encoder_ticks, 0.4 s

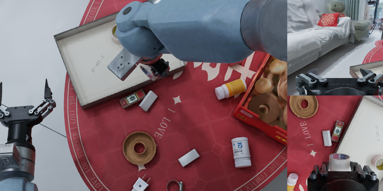R joints 59 81 -118 90 47 -17 -41, 496 -103 93, 8 -10 -99, 85 52 2, 52. L joints 73 -80 -31 -114 -8 24 7, 534 198 127, 94 -17 -29, -18 -98 -1, 104. Camera 164 7 1101, 26 -7 -96, -26 -97 0
2718,2970,705,3072,2586,1851,1585,52,2875,1137,1700,747,1958,2326,2125,104

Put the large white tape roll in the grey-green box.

2658,2987,770,2967,2491,1904,1517,12,2875,1137,1700,747,1958,2326,2125,104
